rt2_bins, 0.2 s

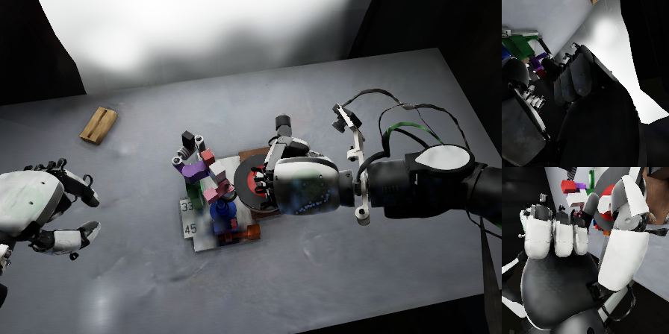R 458 -79 149, 40 10 -91, 9 -99 -7, 23, tips 43 98 68, 46 48 73, 27 74 4, 40 74 -9, 51 73 -27. L 414 241 141, 6 -84 -54, 98 -5 19, 21, tips 35 -96 68, 35 -48 70, 12 -75 5, 24 -77 -10, 38 -77 -26. Camera 224 18 640, 42 -7 -90, -16 -99 0

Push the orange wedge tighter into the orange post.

0 109 131 125 131 120 143 217 128 126 128 128 129 128 128 128 128 128 128 128 128 128 128 127 118 122 119 134 142 218 128 129 128 128 127 128 128 128 128 128 128 128 128 128 128
